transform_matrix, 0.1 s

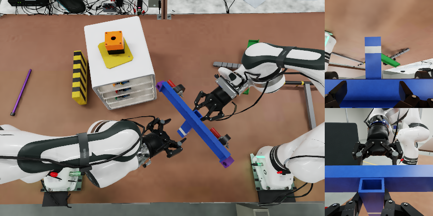R 138 -108 306, -58 77 -26, 80 60 0, 39. L 88 -35 312, 51 -70 -50, 81 59 -1, 89. Camera -98 20 1039, 36 0 -93, -1 -100 -1
right matrix: -0.156 0.799 -0.581 0.138 0.210 0.602 0.770 -0.108 0.965 -0.002 -0.261 0.306; gripper: 0.039
left matrix: -0.300 0.806 0.510 0.088 0.398 0.591 -0.701 -0.035 -0.867 -0.007 -0.499 0.312; gripper: 0.089

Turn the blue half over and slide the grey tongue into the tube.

right matrix: -0.160 0.796 -0.583 0.140 0.206 0.605 0.769 -0.107 0.965 0.003 -0.261 0.307; gripper: 0.000
